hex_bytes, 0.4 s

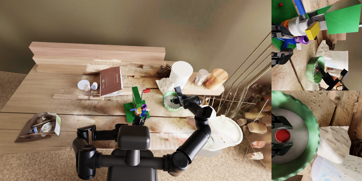R 388 1212 714, -21 82 53, 93 0 38, 35. L 76 1152 501, 40 38 83, 90 0 -44, 35. Camera 1276, 2 83 56, 100 -2 0

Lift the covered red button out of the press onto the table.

7B480286D800800800CC1800800800800800800AA4
